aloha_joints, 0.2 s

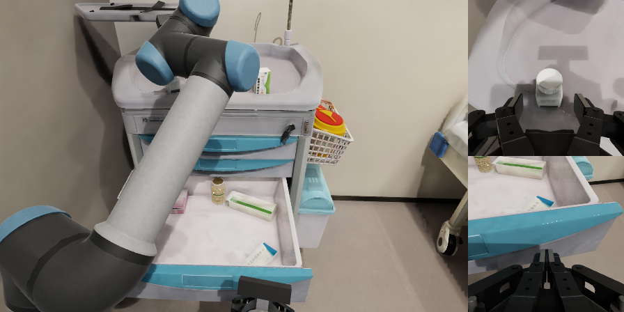R joints -144 -132 139 -136 -124 34, 251 -67 651, 75 -13 -65, -17 -98 0, 1. L joints -212 -71 34 -79 -50 -52, 683 175 1000, 63 37 -68, 50 -86 0, 58. Camera -104 -12 1270, 83 3 -56, 3 -100 0
[-3.693, -1.244, 0.593, -1.384, -0.868, -0.904, 0.68, -2.505, -2.307, 2.432, -2.376, -2.158, 0.600, 0.01]

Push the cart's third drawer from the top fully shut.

[-3.741, -1.280, 0.554, -1.277, -0.846, -0.959, 0.68, -2.505, -2.307, 2.432, -2.376, -2.158, 0.600, 0.00]
